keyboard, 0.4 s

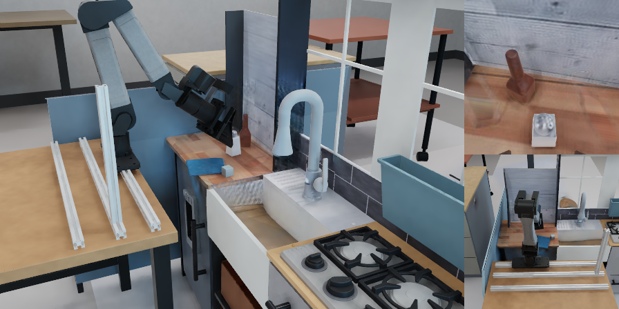R -29 485 1269, 67 60 43, 54 1 -84, 71. Camera 534, 0 38 92, 100 0 0

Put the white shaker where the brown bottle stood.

> d10 f7 w5
